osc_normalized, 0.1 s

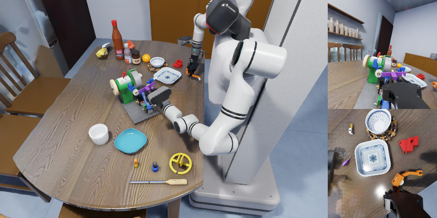R 149 -350 46, 6 11 -99, -61 -78 -12, 9. L 355 -47 136, 60 -78 -19, -75 -63 19, 17. Camera 158 725 807, 11 -70 -71, -99 -15 -1

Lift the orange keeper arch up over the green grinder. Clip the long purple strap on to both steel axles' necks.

[0.000, 0.000, 0.000, 0.000, 0.000, 0.000, 1.00, 0.001, -0.007, 0.003, 0.000, 0.000, 0.000, 1.00]
